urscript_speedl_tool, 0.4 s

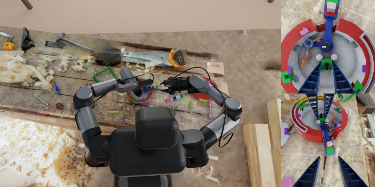R 157 1219 435, -72 68 11, -2 -17 98, 40. L -1 1238 410, 24 97 8, 34 0 -94, 22. Camera 1271, 1 95 30, 100 -1 0

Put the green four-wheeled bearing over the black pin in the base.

speedl(in_tool([0.000, 0.000, 0.000, 0.00, 0.00, 0.00]), a=5) # right
rq_move(153) # right
speedl(in_tool([-0.005, 0.002, 0.016, 0.00, 0.00, 0.00]), a=5) # left
rq_move(255) # left
